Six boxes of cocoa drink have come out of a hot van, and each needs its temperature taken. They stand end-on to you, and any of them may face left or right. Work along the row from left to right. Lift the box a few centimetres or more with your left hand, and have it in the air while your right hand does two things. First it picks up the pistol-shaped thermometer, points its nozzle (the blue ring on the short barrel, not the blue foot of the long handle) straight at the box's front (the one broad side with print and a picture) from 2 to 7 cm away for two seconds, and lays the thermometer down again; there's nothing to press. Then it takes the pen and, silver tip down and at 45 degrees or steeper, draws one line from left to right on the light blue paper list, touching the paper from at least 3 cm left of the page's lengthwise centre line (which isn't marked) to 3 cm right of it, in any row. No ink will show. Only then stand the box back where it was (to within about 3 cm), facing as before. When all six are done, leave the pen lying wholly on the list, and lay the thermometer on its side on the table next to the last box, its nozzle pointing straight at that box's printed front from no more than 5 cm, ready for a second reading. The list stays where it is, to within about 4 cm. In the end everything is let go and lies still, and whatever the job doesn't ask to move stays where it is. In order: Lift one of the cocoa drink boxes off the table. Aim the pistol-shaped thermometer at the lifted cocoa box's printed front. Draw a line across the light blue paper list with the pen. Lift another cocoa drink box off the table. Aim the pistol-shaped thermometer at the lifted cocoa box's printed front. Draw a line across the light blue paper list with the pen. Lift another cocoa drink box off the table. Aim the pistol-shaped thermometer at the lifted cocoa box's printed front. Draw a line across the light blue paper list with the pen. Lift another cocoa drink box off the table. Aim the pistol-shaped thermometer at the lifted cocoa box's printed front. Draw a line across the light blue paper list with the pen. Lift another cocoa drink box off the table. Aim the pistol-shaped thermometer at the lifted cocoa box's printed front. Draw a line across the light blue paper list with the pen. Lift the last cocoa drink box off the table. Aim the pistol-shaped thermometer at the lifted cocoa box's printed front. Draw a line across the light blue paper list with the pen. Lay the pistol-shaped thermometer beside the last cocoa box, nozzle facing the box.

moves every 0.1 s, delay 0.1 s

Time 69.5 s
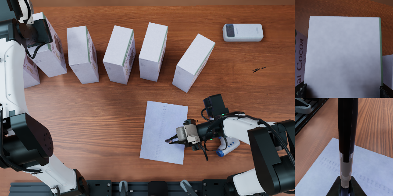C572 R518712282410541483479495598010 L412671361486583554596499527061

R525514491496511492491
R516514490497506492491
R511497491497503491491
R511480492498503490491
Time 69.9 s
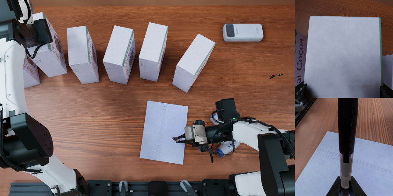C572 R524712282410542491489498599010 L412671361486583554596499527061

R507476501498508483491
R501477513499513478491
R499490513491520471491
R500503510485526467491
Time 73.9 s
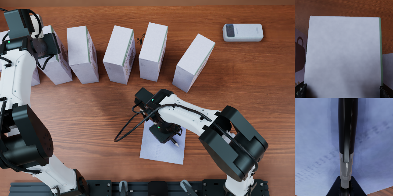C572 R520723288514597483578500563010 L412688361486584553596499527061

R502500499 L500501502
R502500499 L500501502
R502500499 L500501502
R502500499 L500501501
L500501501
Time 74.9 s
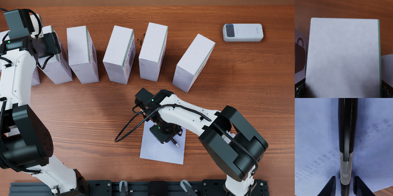C572 R520723287515597482578500563033 L412687361486583554596499527080

L500502500
R500484500 L501486496
R501468500 L502470492
R497453504502500502500 L505455492
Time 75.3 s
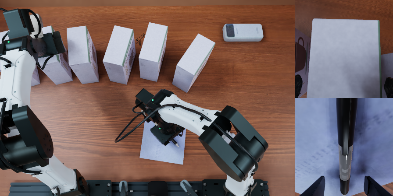C572 R523722285518596479578499563044 L412686360486584552596499527094

R489442513507500507500 L506444497503500501500
R498451517511502510525 L521466500501502501500
R511464517512503510525 L536491503498504500500
R536477518514507510512 L557517504493506500500
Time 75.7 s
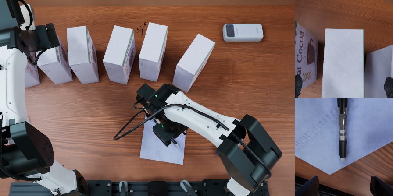C572 R524708286516597482579499562063 L415671357486583554596499527094

R555487517515508510500 L569529505490507500500
R565490517516508510500 L561535503489506501500
R566490517517507510500 L548542500488503501500
R566491517517505509500 L525541498489500501500
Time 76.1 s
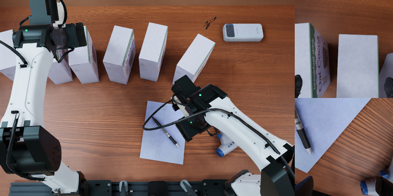C572 R542704291504600496588499548069 L437671360492584554599500516094

R565492516517504509500 L509538497489498501500
R552493512515500507500 L501513501496499500500
R538494509512497507500 L500492505503500499500
R516496505507494506500 L502492505
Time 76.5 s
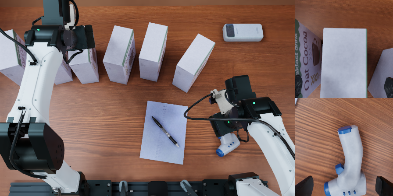C572 R565703295498599513594498534069 L440675359492585551599500516094

R503497504504493504500 L502494505
R495497503503493503500 L502496504
R496496503503495503500 L502498504
R496496503503496503500 L501498504
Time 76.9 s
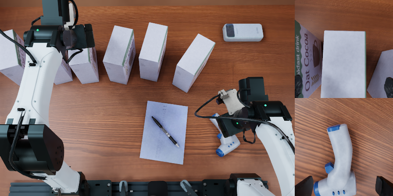C572 R568703296495599515593499536069 L440673360492584553599500516094

R496496503503497503500 L501498504
R497496503503497503500 L501498504
R497496503503497503500 L501498504
R497496503503497503500 L501499504
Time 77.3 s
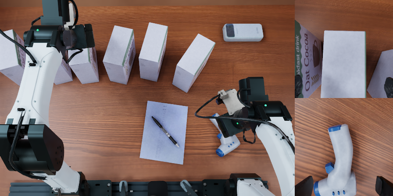C572 R568703296495599515593499537069 L440673360492584553599500516094

R497496503503498502500 L501500503
R497496503503498502500 L501502502
R497496503503498502500 L501503502
R497496503503498502500 L501503502
R497496503503498502500 L501504501
R497496503503498502500 L501503501
R497497503503498502500 L501503501
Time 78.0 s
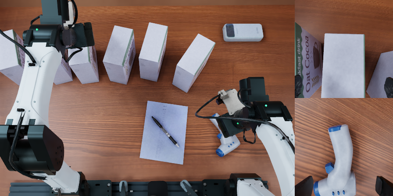C572 R568703296494599516593499538069 L440672360492584554599500516094

R497498502502498502500 L501503501
L501503501
L501503501
L501503501
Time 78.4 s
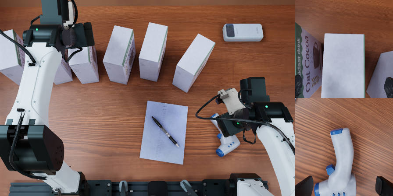C572 R567702297493598518592500539069 L440672360492584554599499516094

L501504501
L501504501
L501504501
L500521500498500500500
